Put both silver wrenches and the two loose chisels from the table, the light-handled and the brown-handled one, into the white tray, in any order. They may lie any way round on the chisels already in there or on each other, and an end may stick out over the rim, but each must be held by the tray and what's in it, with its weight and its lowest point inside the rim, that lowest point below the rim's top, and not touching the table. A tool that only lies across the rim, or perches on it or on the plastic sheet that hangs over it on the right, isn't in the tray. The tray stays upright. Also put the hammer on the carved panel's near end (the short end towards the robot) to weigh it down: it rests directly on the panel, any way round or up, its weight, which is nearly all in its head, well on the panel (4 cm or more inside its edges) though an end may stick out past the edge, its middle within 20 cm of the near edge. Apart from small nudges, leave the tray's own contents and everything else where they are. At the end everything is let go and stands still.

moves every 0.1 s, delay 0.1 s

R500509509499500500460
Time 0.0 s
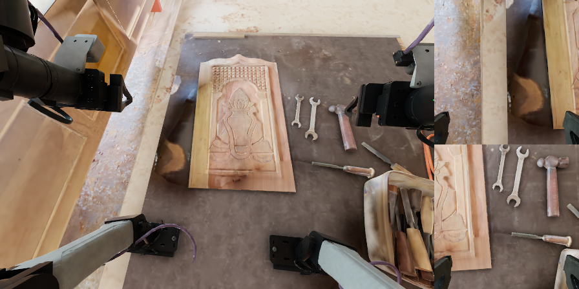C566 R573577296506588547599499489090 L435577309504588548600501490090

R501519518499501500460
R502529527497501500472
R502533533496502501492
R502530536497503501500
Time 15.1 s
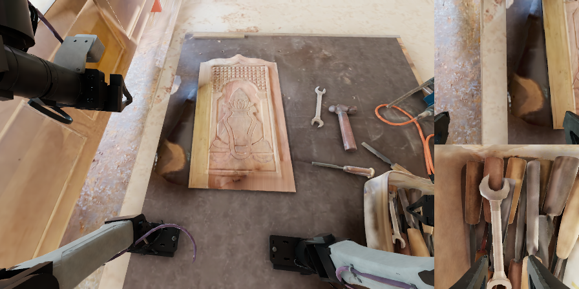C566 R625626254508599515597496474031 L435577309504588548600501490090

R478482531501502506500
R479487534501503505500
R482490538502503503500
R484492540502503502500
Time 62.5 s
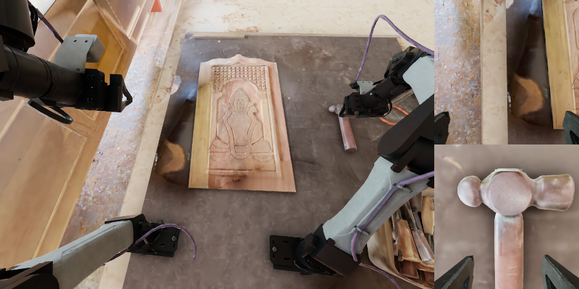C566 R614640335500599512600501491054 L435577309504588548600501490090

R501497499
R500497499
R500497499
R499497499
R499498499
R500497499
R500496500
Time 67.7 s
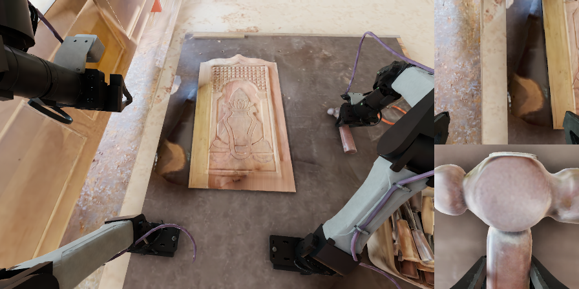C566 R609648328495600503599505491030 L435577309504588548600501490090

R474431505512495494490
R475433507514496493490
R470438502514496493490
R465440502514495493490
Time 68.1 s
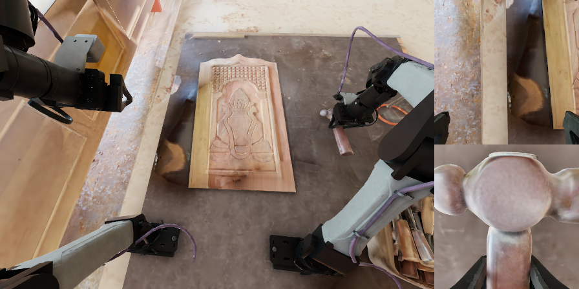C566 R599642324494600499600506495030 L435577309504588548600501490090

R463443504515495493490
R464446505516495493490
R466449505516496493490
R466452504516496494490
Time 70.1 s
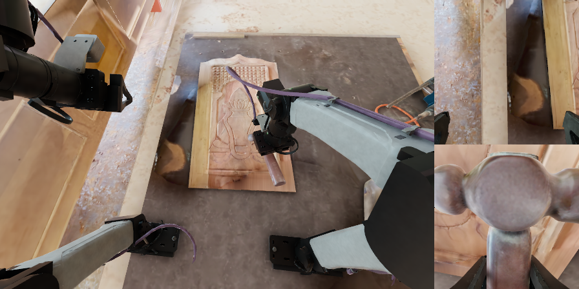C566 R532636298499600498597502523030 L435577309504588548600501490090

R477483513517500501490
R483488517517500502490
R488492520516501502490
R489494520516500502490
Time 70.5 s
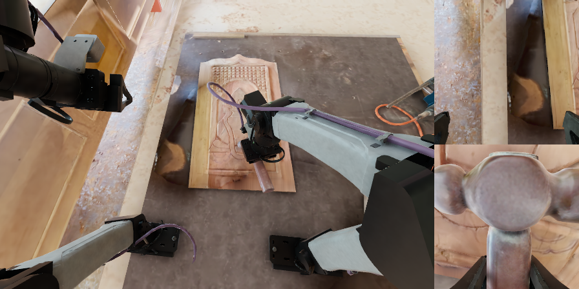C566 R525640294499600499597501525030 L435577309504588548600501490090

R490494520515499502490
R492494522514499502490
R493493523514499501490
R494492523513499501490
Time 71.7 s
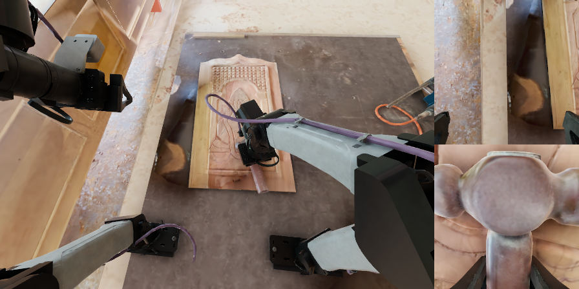C566 R523646296499600505597500525030 L435577309504588548600501490090

R496493514508499501490
R496493514508500501490
R496493514508500501490
R495494514508500502490
R495494513508499502490
R495493514508499502522
R495493514508500502522
R495485513508500502520
R499477505504500500500
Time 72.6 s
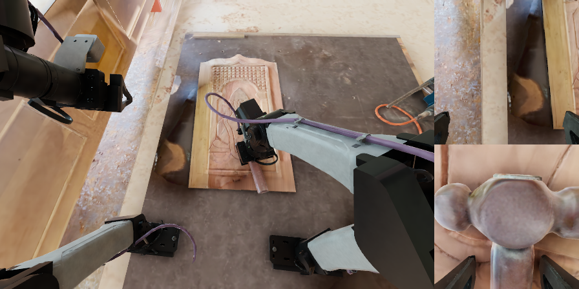C566 R522646299497599510597501526050 L435577309504588548600501490090

R502463499
R502447498
R502434496
R504431491
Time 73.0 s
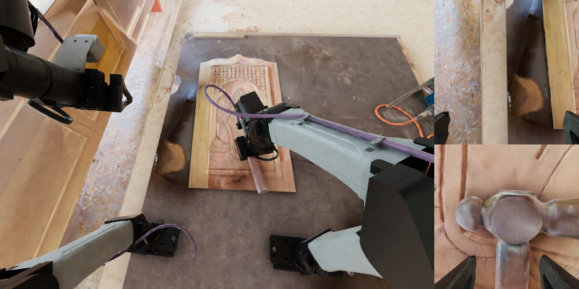C566 R521638301495599513597501526051 L435577309504588548600501490090

R507440485497500497500
R509450481496500497500
R509463480495500496500
R509471481496500497500
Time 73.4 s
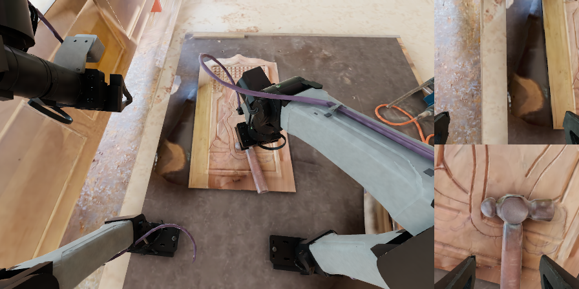C566 R520622302495599515597501526051 L435577309504588548600501490090

R507478484497500497500
R507482487
R505484489
R505484491
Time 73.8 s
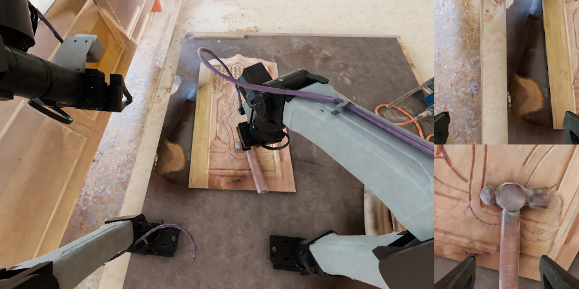C566 R521620300496599512597501526051 L435577309504588548600501490090

R504484492
R504484493
R503485494
R502491496
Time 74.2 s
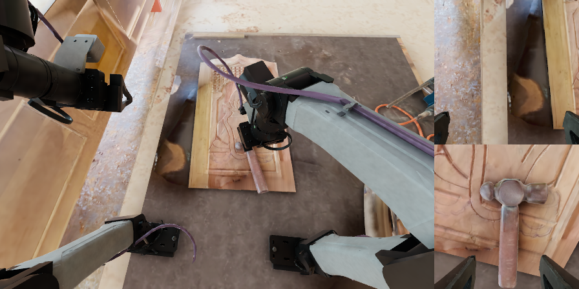C566 R522617299497599513597500526051 L435577309504588548600501490090

R502498497
R501502498
R500502500
hold
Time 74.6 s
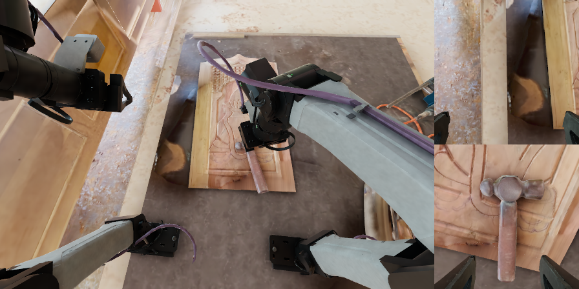C566 R522615298497599513597499526051 L435577309504588548600501490090

hold
hold
hold
hold
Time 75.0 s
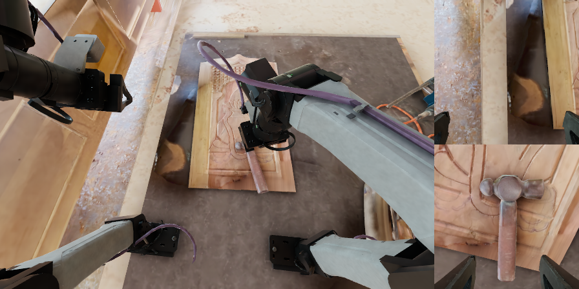C566 R522615298497599513597499526051 L435577309504588548600501490090

hold
hold
hold
hold
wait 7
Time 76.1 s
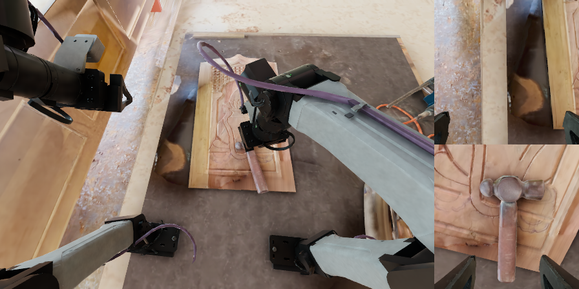C566 R522616298497599513597499526051 L435577309504588548600501490090

hold
hold
hold
hold
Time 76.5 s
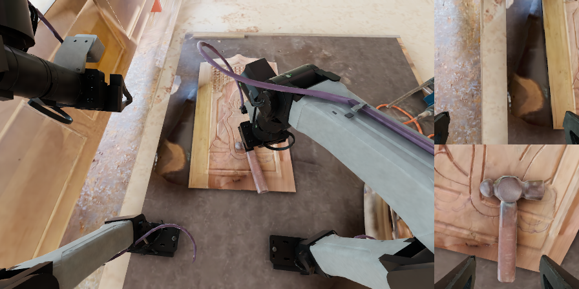C566 R522616298497599513597499526051 L435577309504588548600501490090

hold
hold
hold
hold
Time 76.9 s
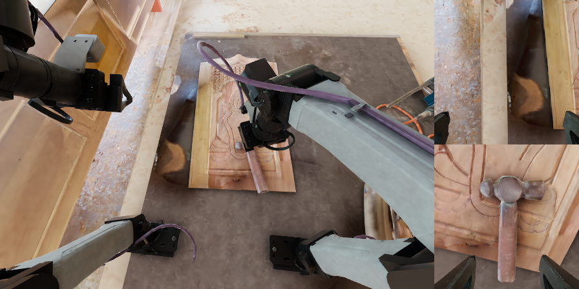C566 R522616298497599513597499526051 L435577309504588548600501490090

done
